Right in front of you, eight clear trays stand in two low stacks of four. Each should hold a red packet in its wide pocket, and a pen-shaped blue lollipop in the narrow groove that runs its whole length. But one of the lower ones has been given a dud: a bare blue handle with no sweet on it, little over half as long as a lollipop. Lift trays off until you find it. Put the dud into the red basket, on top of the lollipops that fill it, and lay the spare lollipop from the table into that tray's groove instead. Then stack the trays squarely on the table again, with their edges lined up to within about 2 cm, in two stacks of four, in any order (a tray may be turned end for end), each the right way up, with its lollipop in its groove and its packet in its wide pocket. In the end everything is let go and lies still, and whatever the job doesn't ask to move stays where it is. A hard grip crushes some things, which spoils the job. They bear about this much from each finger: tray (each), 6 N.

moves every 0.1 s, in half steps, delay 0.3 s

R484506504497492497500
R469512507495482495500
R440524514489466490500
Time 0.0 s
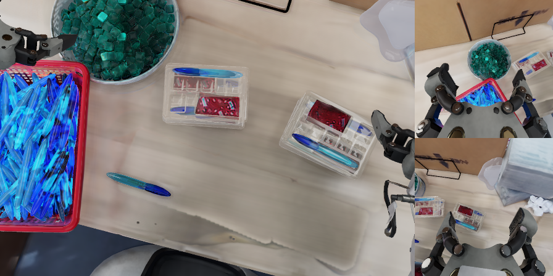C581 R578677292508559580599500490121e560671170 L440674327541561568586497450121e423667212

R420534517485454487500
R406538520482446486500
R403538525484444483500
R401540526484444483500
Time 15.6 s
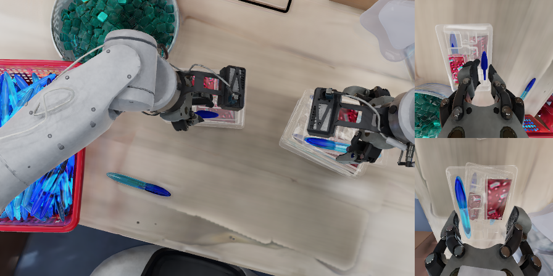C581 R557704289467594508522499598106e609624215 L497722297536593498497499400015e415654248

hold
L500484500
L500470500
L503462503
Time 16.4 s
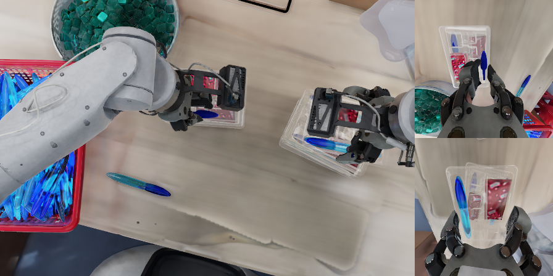C581 R557704289467594508522499598106e609624215 L497718296535593497497498400012e414652249

hold
hold
hold
hold
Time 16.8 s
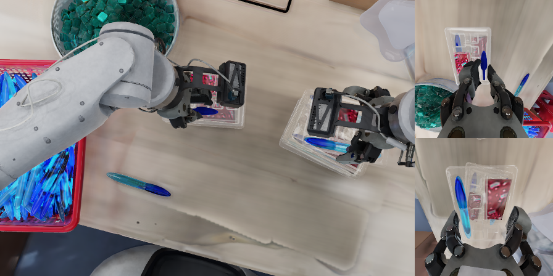C581 R557704289467594508522499598106e609624215 L497716297535593498497499400012e412651251

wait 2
L489486496500502500495
L476472495500502500495
L447450492500506500495
L425436487500508500495e418450503
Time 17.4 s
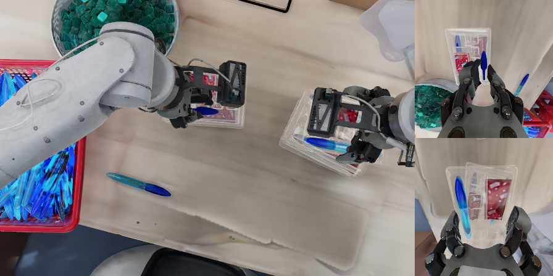C581 R557704289467594508522499598106e609624215 L497715297536593497496499400012e411650251

L396452486502508500495e399438491
L380474481502512501508
L370494473500514502500
L371498475500512502500
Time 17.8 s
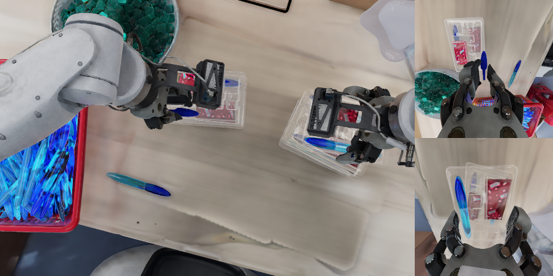C581 R557704289467594508522499598106e609624215 L486705294537593495492498400012e399644250

L369504476500512502500
L371504475500512502500
L370508473500510502500e435396468
L368512474500512502500e445386478
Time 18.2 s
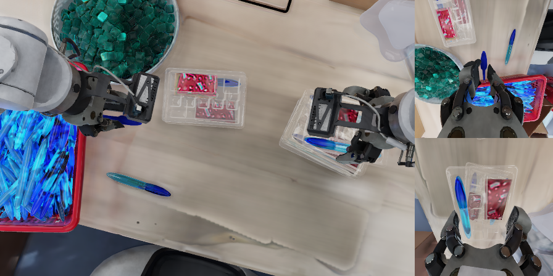C581 R557704289467594508522499598106e609624215 L461703289536593493482499402012e381631243

L379530475499510506500
L398542479499506504500
L442544483
L469540491
